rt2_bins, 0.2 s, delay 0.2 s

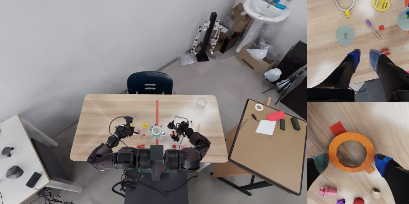R 291 -156 18, 6 12 -99, 86 -50 -1, 72. L 261 194 185, 41 -12 -91, -27 -96 1, 14. Camera -195 22 1337, 51 1 -86, 2 -100 0

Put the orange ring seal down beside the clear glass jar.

0 116 135 144 132 123 107 166 128 128 128 128 128 128 217
